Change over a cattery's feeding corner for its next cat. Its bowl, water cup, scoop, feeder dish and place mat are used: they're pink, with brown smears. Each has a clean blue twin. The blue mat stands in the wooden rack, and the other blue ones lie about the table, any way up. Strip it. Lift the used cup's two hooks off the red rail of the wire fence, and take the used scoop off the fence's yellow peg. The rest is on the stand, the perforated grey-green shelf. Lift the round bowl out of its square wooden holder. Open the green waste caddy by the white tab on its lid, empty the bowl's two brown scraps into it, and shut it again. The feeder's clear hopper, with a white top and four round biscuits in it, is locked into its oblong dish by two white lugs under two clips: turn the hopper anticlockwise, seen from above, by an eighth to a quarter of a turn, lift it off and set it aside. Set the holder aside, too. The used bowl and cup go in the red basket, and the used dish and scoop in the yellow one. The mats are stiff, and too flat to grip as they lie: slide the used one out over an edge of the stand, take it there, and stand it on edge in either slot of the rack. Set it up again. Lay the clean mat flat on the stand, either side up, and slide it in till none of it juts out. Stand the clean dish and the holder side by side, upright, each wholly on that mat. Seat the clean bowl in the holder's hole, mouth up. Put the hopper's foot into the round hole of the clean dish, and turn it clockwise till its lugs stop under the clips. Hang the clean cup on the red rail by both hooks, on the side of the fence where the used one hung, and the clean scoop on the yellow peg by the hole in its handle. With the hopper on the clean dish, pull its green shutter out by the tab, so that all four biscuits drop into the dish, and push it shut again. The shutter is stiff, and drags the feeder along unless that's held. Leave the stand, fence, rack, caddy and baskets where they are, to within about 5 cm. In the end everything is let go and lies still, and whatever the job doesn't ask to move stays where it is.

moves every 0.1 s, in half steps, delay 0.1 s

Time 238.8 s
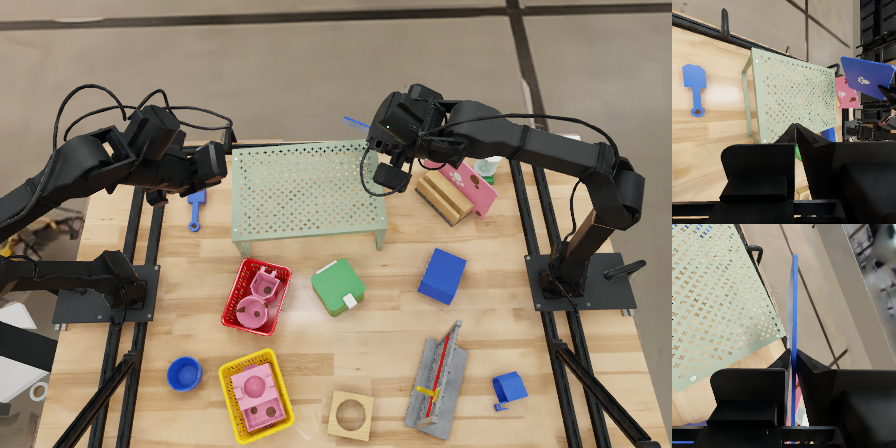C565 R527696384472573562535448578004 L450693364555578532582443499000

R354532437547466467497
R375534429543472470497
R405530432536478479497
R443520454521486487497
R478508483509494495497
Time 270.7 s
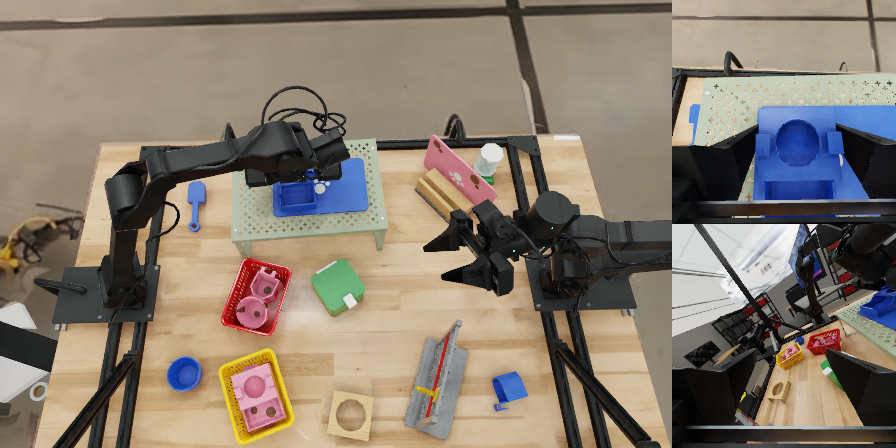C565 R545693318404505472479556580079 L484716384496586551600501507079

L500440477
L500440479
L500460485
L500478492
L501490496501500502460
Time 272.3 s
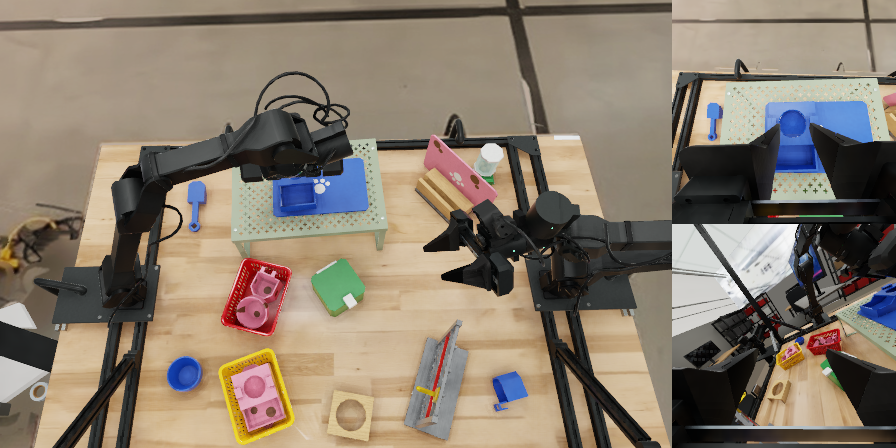C565 R545693318404505472479556580079 L485703379496586550600501507033

L553556355456522492500
L548562323448524493500
L534558306445524497500
L517550305444524502500
L504536324449520505500
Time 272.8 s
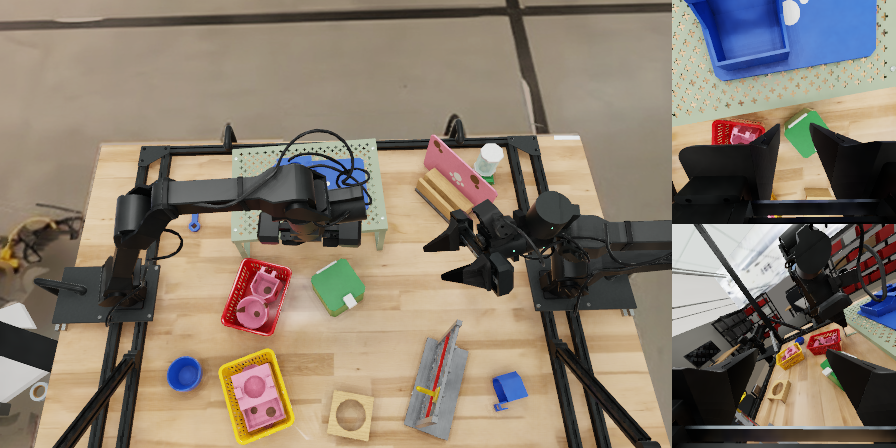C565 R545693318404505472479556580079 L496718338507599511599494489033

L493526362460514506500
L490516415476508505500
L494506466490504503500
L500500494
hold
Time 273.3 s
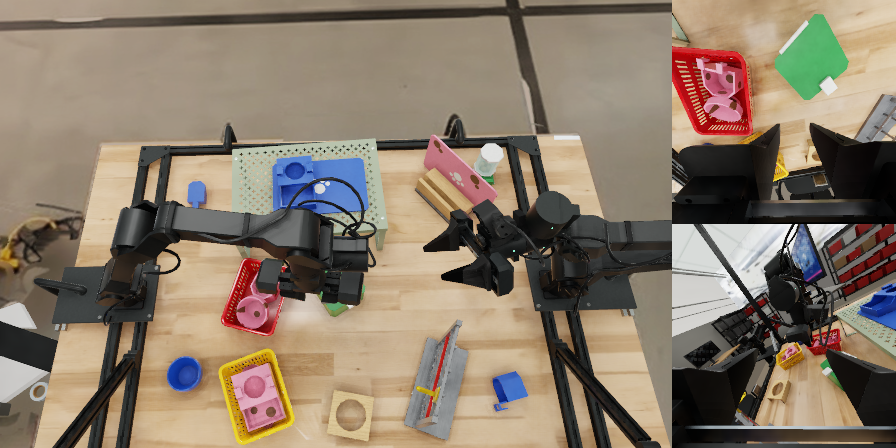C565 R545693318404505472479556580079 L495723314504599486598494483033

hold
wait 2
L513510473494500500500
L537538408475500501500
L553572332458502506500
L545592286448502513500
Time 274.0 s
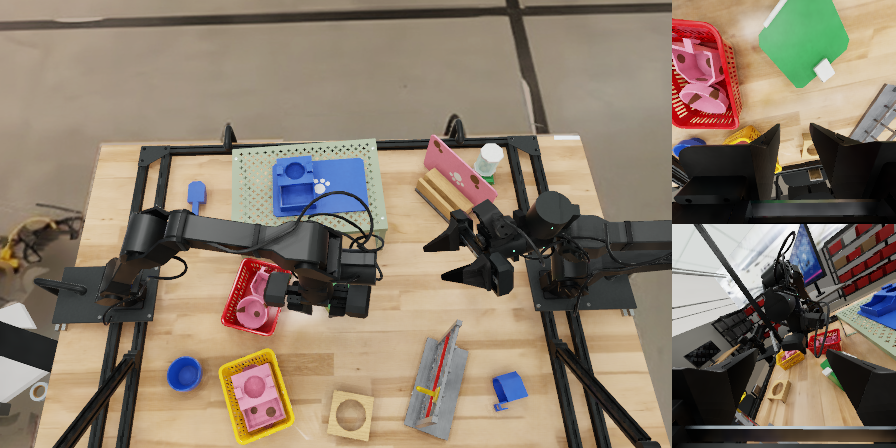C565 R545693318404505472479556580079 L500728303503597477598493483033

L523586297451504519500
L505558361467504514500
L499524442485502506500
L501506489
hold
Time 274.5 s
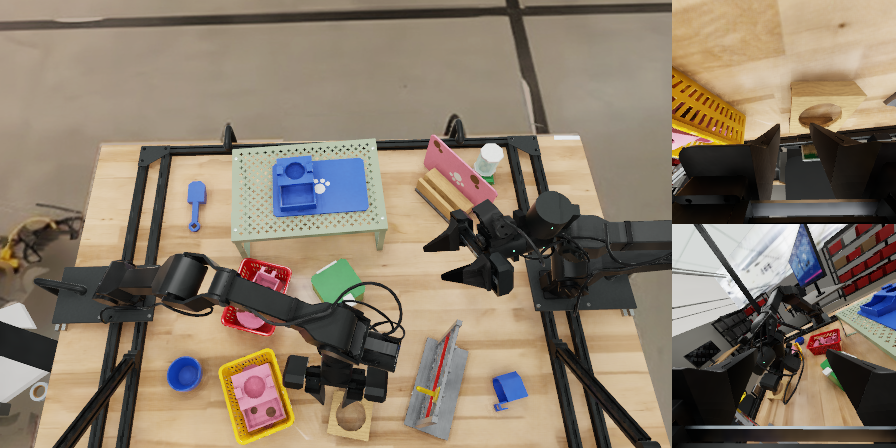C565 R545693318404505472479556580079 L504744269494587450599498484033

hold
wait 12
L501508496
L499518490
L498524486500502500500
L498526486
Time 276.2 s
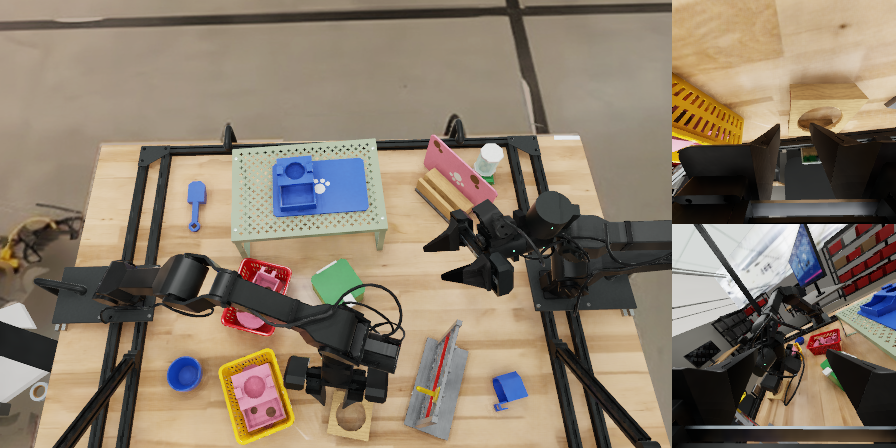C565 R545693318404505472479556580079 L504747268494587451599498484033

L499522488501502502500
L499518488
L501520489500502500500
L500512494500502500467
L500504500500500500467
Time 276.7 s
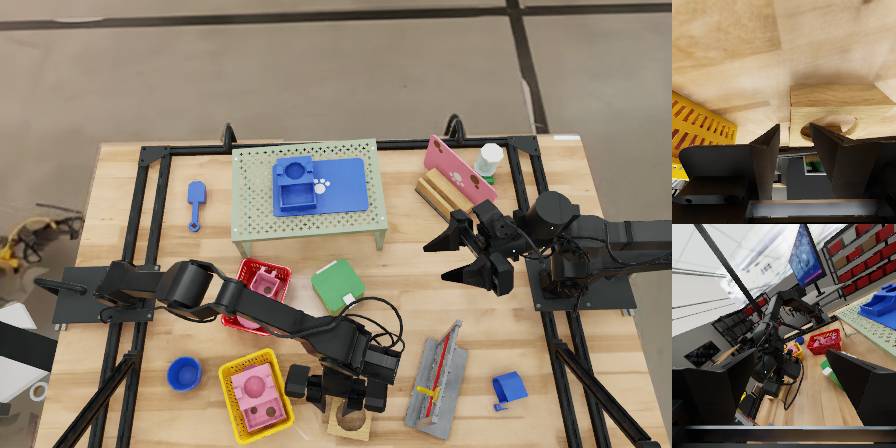C565 R545693318404505472479556580079 L504752265492587451598498482027

L500498500500500500479
L500498500500500500487
L500500500500500500487
L500500500500500500487
L500482500
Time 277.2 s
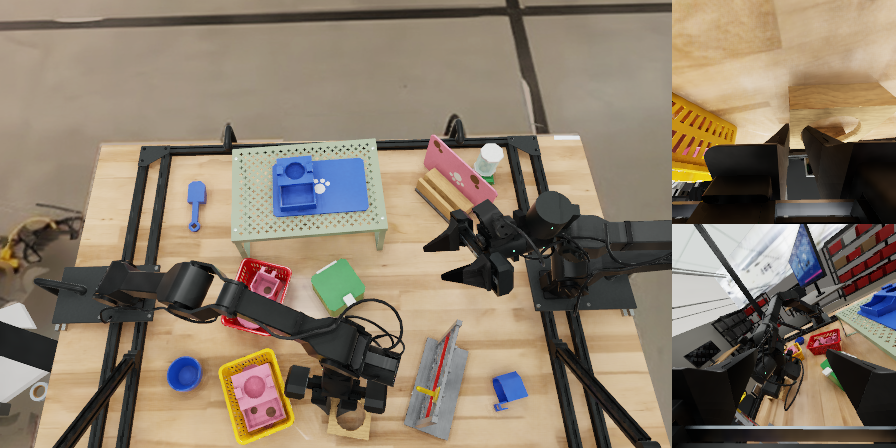C565 R545693318404505472479556580079 L504752265492587451598499482013

L498464501
L496442501
L495432504
L477418513
L459412523
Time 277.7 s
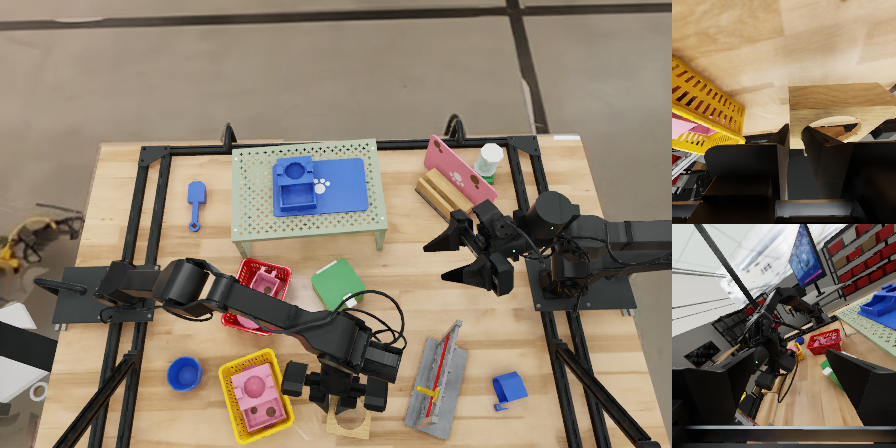C565 R545693318404505472479556580079 L503740266492587451598499482013

L448408528
L448408528
L455424524
L464440519
L482468510
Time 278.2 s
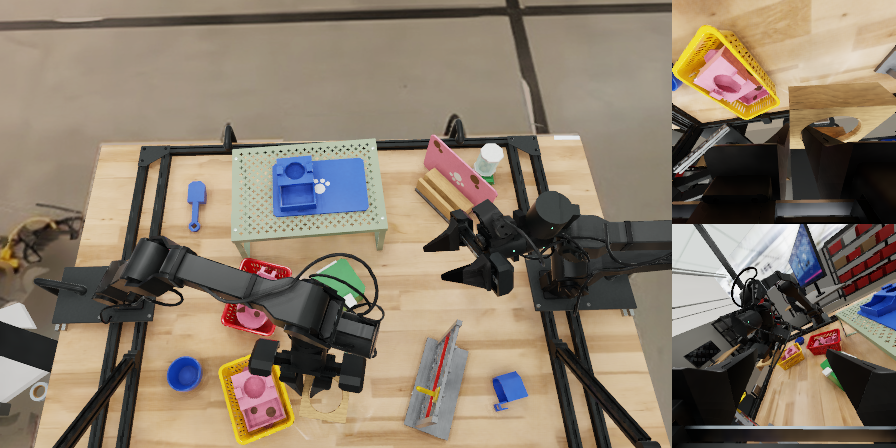C565 R545693318404505472479556580079 L492719271492587451598498482013

L495490504
hold
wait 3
L504500505500496500490
L515498523502486501490
L531496543504474501490
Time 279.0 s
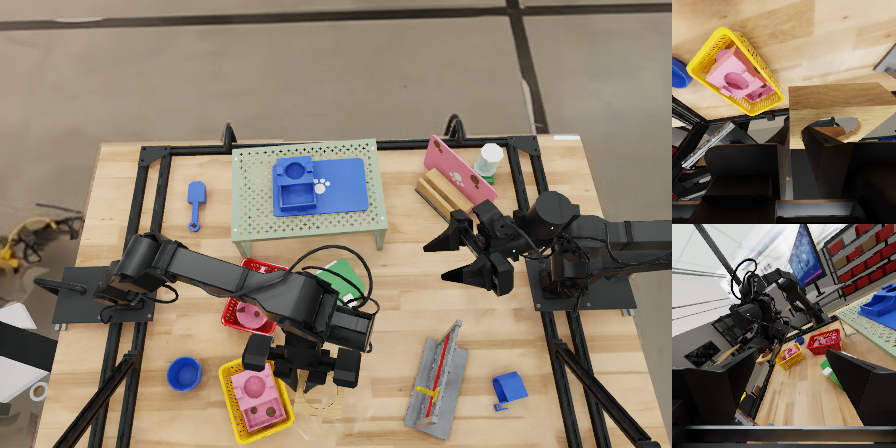C565 R545693318404505472479556580079 L491716273493587451599499483013

L547490567504458501490
L558490591506446500490
L561488613507436502490
L562484632504426501490
L558482646502420501490
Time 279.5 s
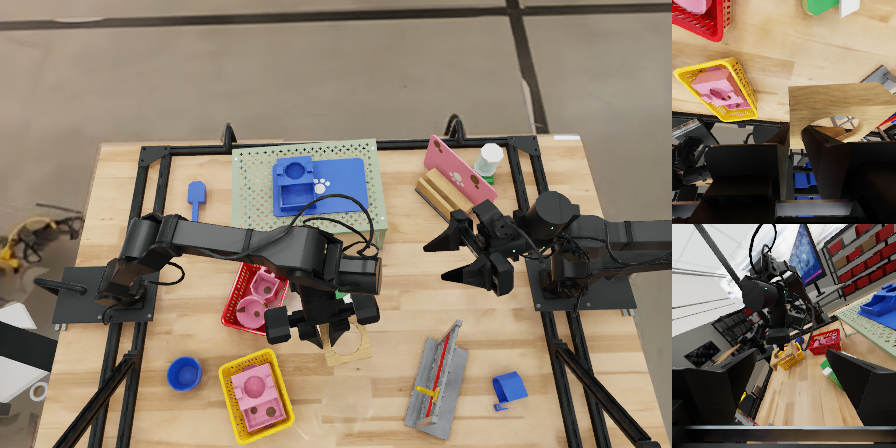C565 R545693318404505472479556580079 L501715292509590456598499519013

L550480656502416499490
L542476663501414498490
L531474668499414498490
L518472666497416497490
L503472658496422495490
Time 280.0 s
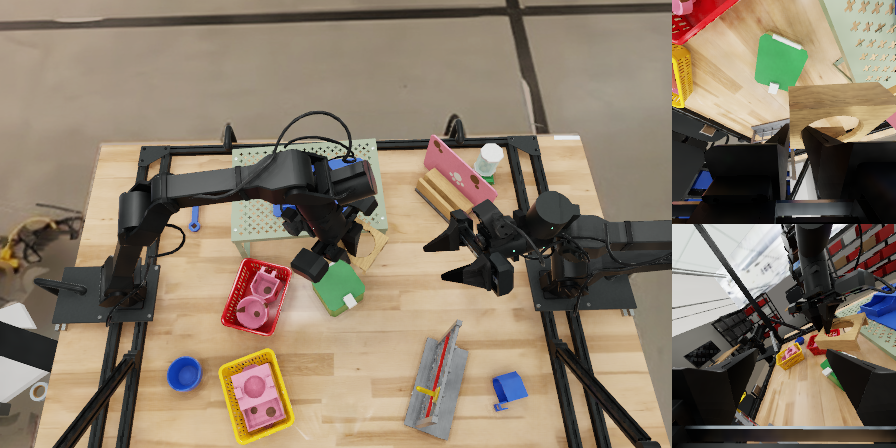C565 R545692318404505472479556580079 L510709335537590478554498584013

L494472643495428491490
L489476626495438491490
L487480604496448493490
L487484577498462494490
L491488547499476496490
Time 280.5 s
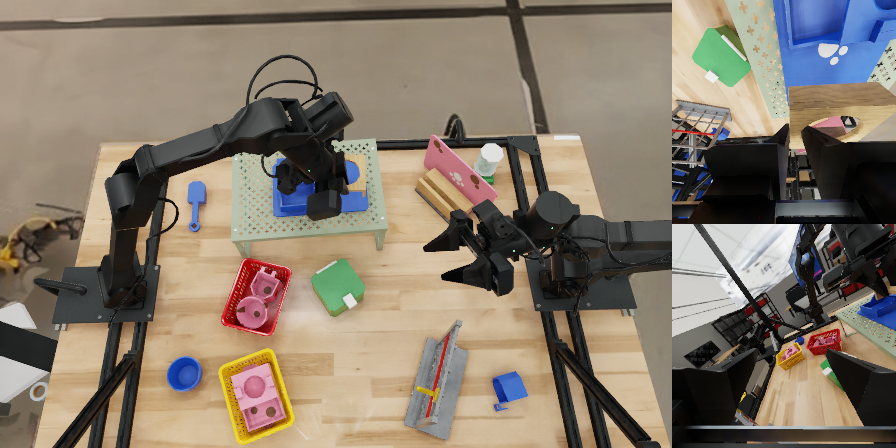C565 R545692318404505472479556580079 L507704366548587501502498600013

L496496516499492498490
hold
hold
hold
hold
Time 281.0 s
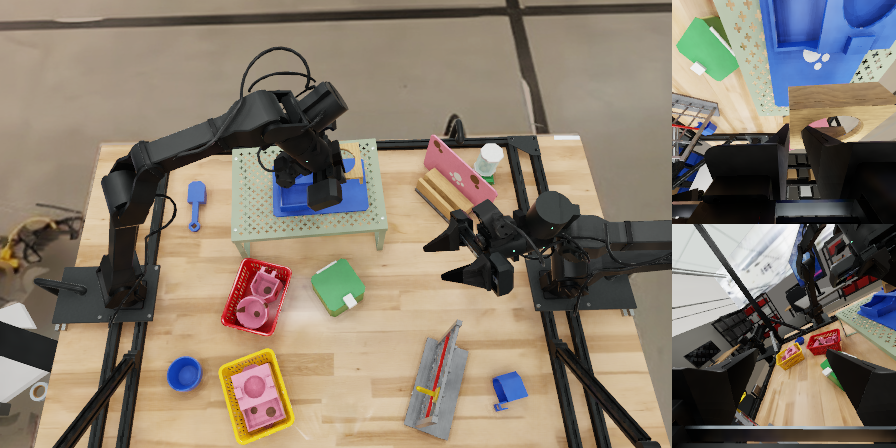C565 R545692318404505472479556580079 L506703370549587504495498600013

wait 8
L500508500
L500520500
L502528499
L502528499
L502526499
L502516499
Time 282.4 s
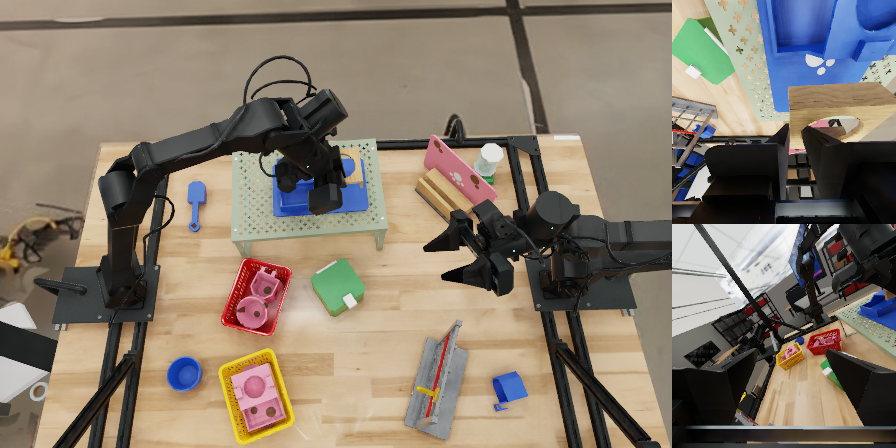C565 R545693318404505472479556580079 L506708370550587504495498600013

L500512500
L500514500501502502490
L500520500
L500518500
L500516500
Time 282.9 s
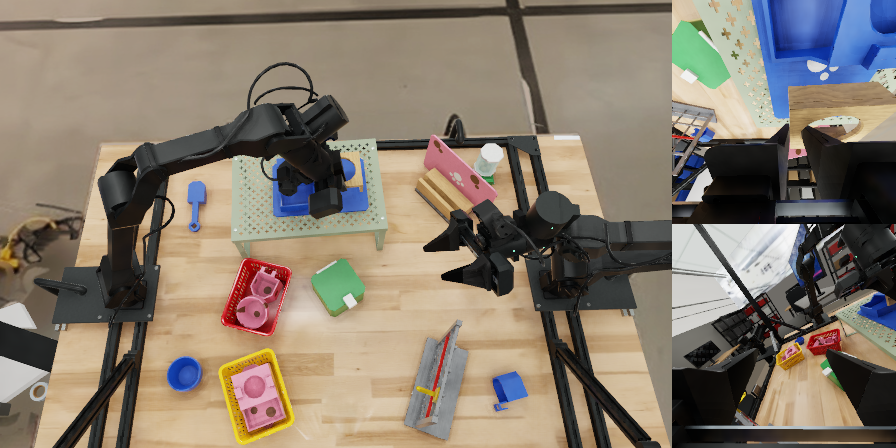C565 R545693318404505472479556580079 L506711370549587504496498600013

L500512500
L500512500
L500512500
L500510500
L500510500
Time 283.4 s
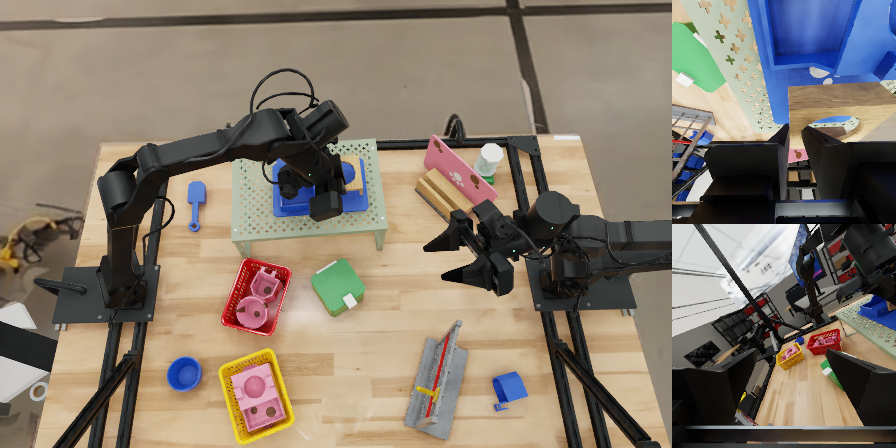C565 R545693318404505472479556580079 L506714370549587504496498600013

L500510500
L500510500
L500508500
L500508500
L500510500
